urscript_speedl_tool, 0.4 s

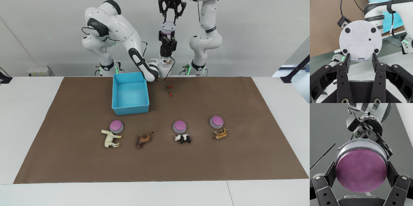R 82 409 793, 0 -100 0, -54 0 84, 79. L 89 383 822, -4 100 -6, -97 -3 26, 49. Camera 891, 2 81 58, 100 -2 0

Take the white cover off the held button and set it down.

speedl(in_tool([-0.002, -0.002, -0.001, 0.01, -0.01, 0.00]), a=5) # right
rq_move(140) # right
speedl(in_tool([0.001, -0.001, 0.000, 0.01, -0.01, 0.00]), a=5) # left
rq_move(128) # left
